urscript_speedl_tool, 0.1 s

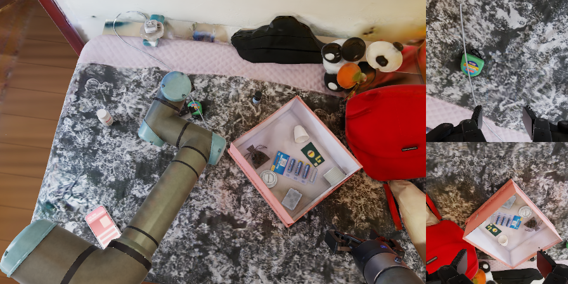R 326 793 28, 6 89 46, -99 -1 14, 88. L -137 1016 477, -15 93 34, -91 1 -42, 54. Camera 1214, 0 96 30, 100 0 0

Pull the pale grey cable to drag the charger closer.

speedl(in_tool([0.000, 0.000, 0.000, 0.00, 0.00, 0.00]), a=5) # right
rq_move(0) # right
speedl(in_tool([-0.080, -0.175, 0.204, -0.19, 0.08, -0.35]), a=5) # left
rq_move(122) # left
